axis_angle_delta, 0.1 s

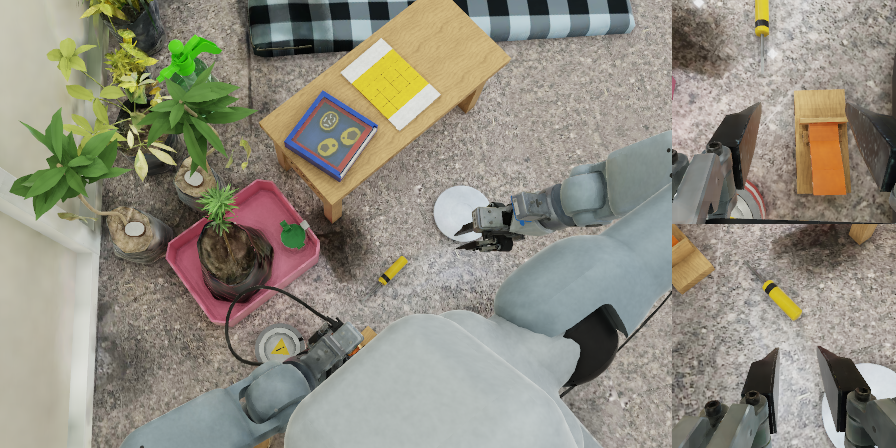R 160 -355 181, 33 47 -82, 82 -57 -1, 26. L 157 -75 173, 2 -54 -84, -100 -4 0, 53. Camera 96 18 1436, 19 -16 -97, -65 -76 0

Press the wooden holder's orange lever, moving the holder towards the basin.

right position: 0.0 0.0 0.0; gripper: 2.6
left position: -1.9 2.4 -2.7; rotation: 0.77 0.27 0.59 1.9; gripper: 5.4
